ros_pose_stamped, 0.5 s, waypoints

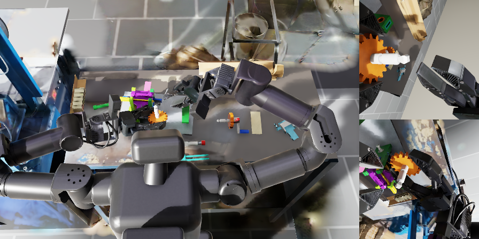R 329 -43 345, 21 69 -70, 26 65 72, 35. L 308 -7 261, 33 -91 -26, -89 -39 23, 74. Camera -323 -65 1276, 52 -1 -85, -2 -100 0
right_pose: {position: {x: 0.3285, y: -0.0427, z: 0.3446}, orientation: {x: 0.161, y: 0.907, z: 0.386, w: 0.045}}
right_gripper: {position: 0.0347}
left_pose: {position: {x: 0.3083, y: -0.0074, z: 0.2606}, orientation: {x: 0.700, y: -0.373, z: 0.453, w: 0.405}}
left_gripper: {position: 0.0743}

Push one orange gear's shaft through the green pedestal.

right_pose: {position: {x: 0.2882, y: -0.0496, z: 0.3058}, orientation: {x: 0.260, y: 0.827, z: 0.496, w: -0.042}}
right_gripper: {position: 0.0404}
left_pose: {position: {x: 0.2963, y: -0.0029, z: 0.2225}, orientation: {x: 0.661, y: -0.227, z: 0.509, w: 0.502}}
left_gripper: {position: 0.0600}
